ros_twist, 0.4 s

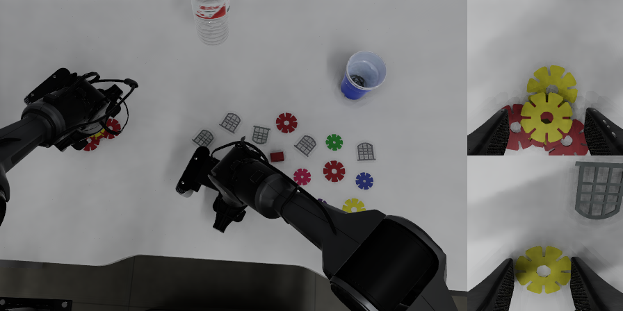R 244 -18 12, 1 0 -100, 93 -38 0, 41. L 362 258 27, 15 21 -97, 78 -62 -2, 57. Camera 104 -22 874, 24 2 -97, 7 -100 0

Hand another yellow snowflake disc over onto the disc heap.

right_twist: {linear: {x: 0.000, y: 0.000, z: 0.017}, angular: {x: 0.00, y: 0.01, z: 0.00}}
right_gripper: {position: 0.030}
left_twist: {linear: {x: -0.051, y: -0.047, z: 0.071}, angular: {x: -0.31, y: 0.13, z: 0.16}}
left_gripper: {position: 0.057}
